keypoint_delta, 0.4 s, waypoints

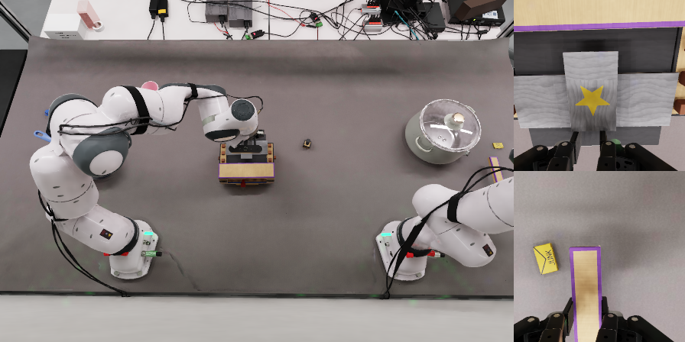R 968 1157 323, -1 100 0, -100 -1 3, 32. L -50 1117 551, 0 98 22, -100 0 0, 24. Camera 1214, -1 94 34, 100 1 0

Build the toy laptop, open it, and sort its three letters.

R500500501468500499532500497 L492497467504499503495498504
